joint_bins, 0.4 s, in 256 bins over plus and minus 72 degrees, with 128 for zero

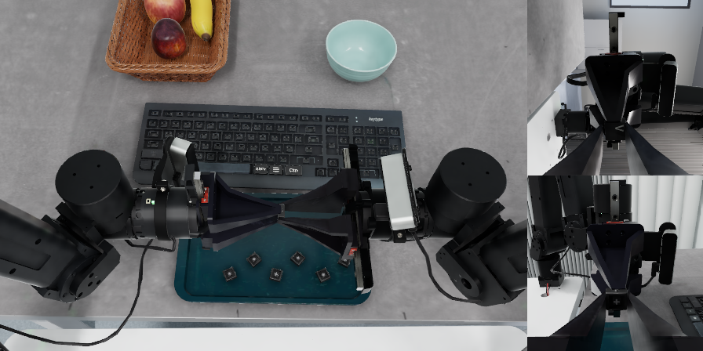R joints 33 92 12 79 -57 -1, 176 -24 155, 1 100 -1, 100 -1 -2, 15. L joints -37 95 16 80 54 -89, 175 -2 157, 0 -100 -1, 1 -1 100, 14. Camera -33 5 623, 48 0 -87, -1 -100 0

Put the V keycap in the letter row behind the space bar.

128 128 128 128 128 128 22 128 128 128 128 128 128 21
